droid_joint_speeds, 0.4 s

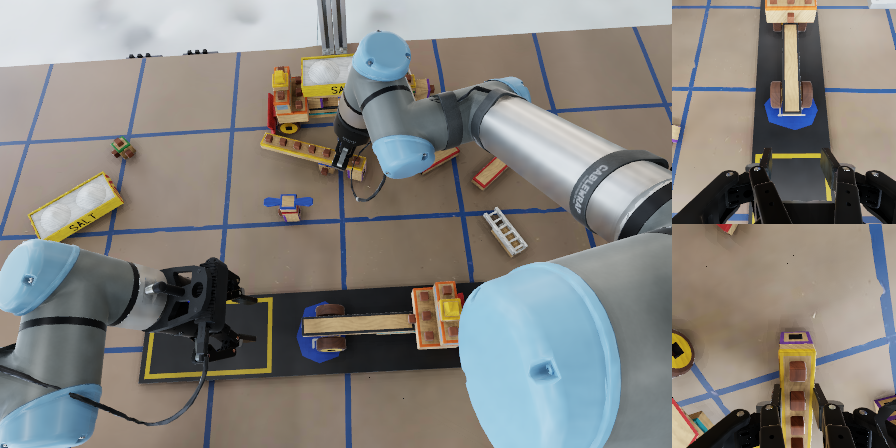R joints 105 -51 83 -132 -79 -234, 670 -9 54, 9 23 -97, -94 35 -1, 31. L joints -84 -73 -138 -61 62 95, 330 142 142, 1 -48 -88, -100 -1 0, 54. Camera 197 -27 807, 40 4 -92, -3 -100 -6

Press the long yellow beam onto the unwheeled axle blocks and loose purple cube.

[0.00, -0.06, -0.04, 0.09, 0.00, 0.00, 1.00, 0.00, 0.00, 0.00, 0.00, 0.00, 0.00, 0.39]
